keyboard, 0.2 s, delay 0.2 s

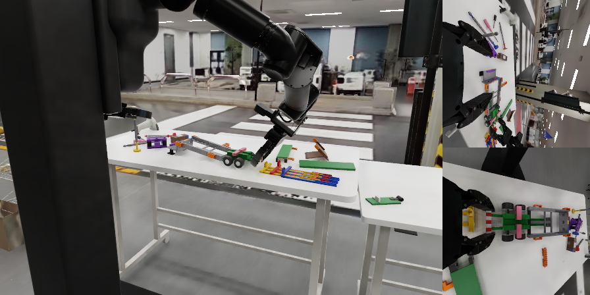R 142 390 1188, -47 84 27, 50 1 87, 60. L -311 227 1285, 67 30 68, 73 -11 -68, 102. Camera 412, 0 27 96, 100 0 0

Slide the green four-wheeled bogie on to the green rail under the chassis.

R> x41 L> d25 f9 w1 i1 e13 j4 x23
